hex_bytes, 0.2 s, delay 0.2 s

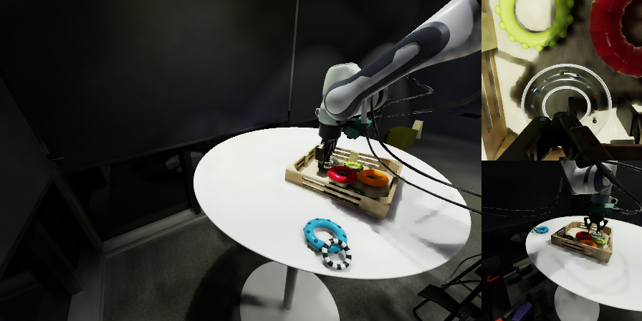R 306 384 654, 0 100 0, -71 0 -71, 47. Camera 403, -2 48 88, 100 4 0

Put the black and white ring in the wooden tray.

84F89F67E8227C3858126
